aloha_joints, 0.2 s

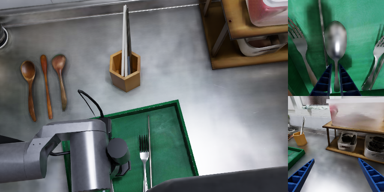R joints 22 -11 -61 -110 73 -81 15, 246 -409 204, 90 37 -25, 38 -93 -1, 101. L joints -54 48 -75 -125 54 83 2, 213 111 28, 0 0 -100, -1 -100 0, 15. Camera 140 28 841, 31 -4 -95, -12 -99 0
[-0.945, 0.845, -1.314, -2.190, 0.951, 1.450, 0.031, 0.15, 0.391, -0.201, -1.071, -1.921, 1.278, -1.422, 0.264, 1.00]

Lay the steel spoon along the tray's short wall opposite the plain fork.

[-0.936, 0.837, -1.323, -2.175, 0.939, 1.439, 0.037, 0.12, 0.391, -0.201, -1.071, -1.921, 1.278, -1.422, 0.264, 1.00]
